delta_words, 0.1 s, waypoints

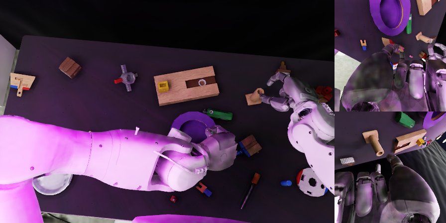R 306 842 291, -41 87 28, -57 -1 -82, 35, tips -48 -74 199, -45 -117 200, -24 -78 97, -4 -79 90, 16 -86 80. L 139 799 121, 8 88 47, 96 -20 21, 13, tips -40 89 191, -41 111 192, -24 82 99, -5 83 92, 16 87 82. Camera 953, 0 97 26, 100 0 0

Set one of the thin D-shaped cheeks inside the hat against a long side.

R up 1 open 3t500499500i500501500 L left 17 down 16 away 14 tipaway 8 cw 3 tipleft 5 close 13t500500500
